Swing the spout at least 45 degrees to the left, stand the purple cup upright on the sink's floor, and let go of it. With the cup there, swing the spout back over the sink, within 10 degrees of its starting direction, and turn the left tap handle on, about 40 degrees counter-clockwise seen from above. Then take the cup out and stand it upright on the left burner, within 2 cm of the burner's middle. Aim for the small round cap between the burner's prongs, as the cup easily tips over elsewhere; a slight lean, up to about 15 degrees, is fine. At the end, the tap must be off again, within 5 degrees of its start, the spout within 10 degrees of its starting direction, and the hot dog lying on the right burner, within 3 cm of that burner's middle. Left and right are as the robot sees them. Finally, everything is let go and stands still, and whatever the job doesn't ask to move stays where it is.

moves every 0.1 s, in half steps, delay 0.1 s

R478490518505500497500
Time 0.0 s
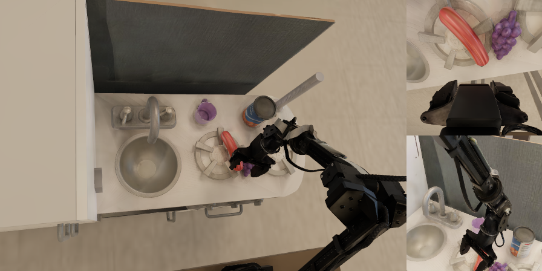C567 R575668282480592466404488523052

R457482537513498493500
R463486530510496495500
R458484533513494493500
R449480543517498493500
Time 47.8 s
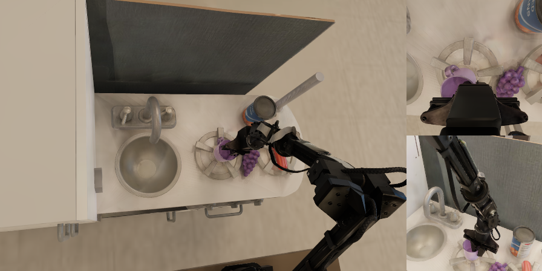C567 R573676293491600498401491491006

R501512498
R500512500
R499516502
R499516502
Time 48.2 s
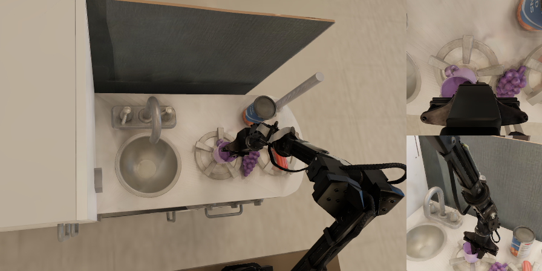C567 R573677294491600498401491491006

R499514497
R499504497
R499504496
R499502497
R497504495
hold
R498502499498500499516
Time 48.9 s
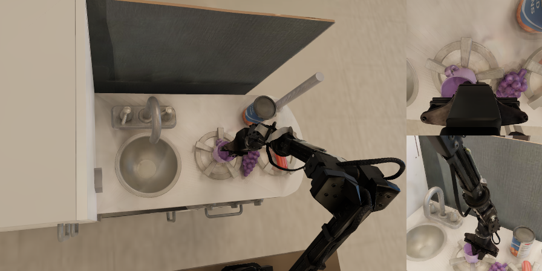C567 R573679294491600499401491491006

R500500500498500499516
R501500498500500500512
hold
hold
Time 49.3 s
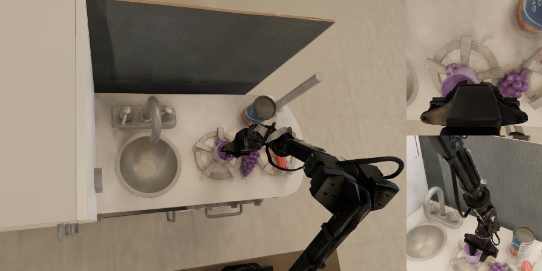C567 R573679293491600498401491492021

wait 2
R499472496
R501448490
R507428483500498500511
R512422476503500499511
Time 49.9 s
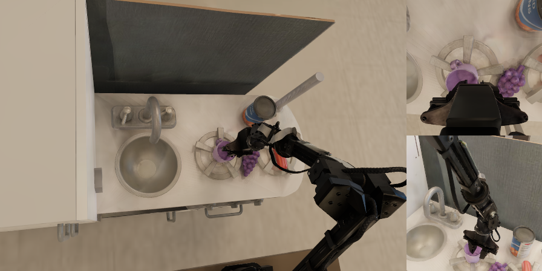C567 R573672292491600498401491490026

R517430472503502499518
R518436470503502499513
R514462481501500498507
R508484494
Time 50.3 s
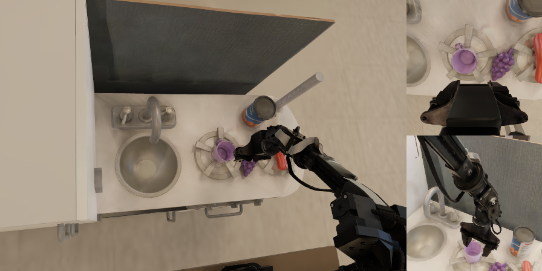C567 R575660287491600499401491491044

R503498497
hold
R501498496
hold
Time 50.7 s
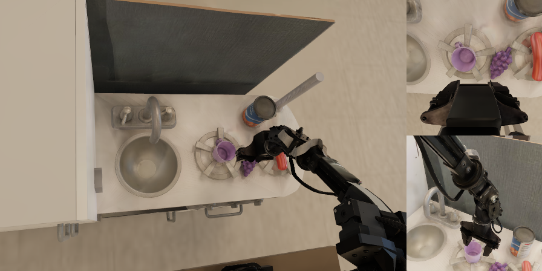C567 R575660287492600499401492490044

hold
hold
hold
hold
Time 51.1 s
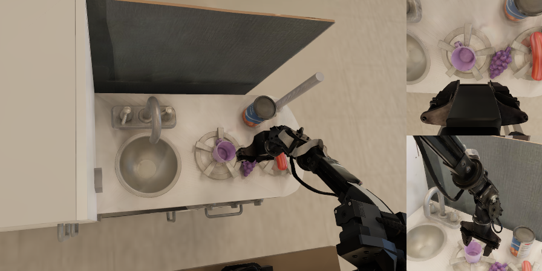C567 R575660287492600499401492490044

hold
hold
hold
hold
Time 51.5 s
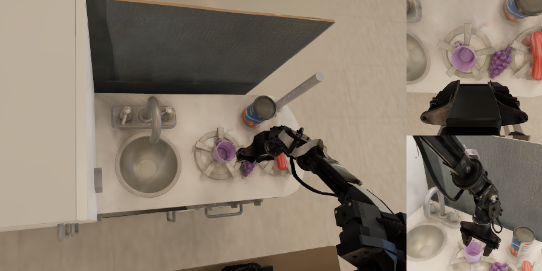C567 R575660287492600499401492490044

hold
hold
hold
hold
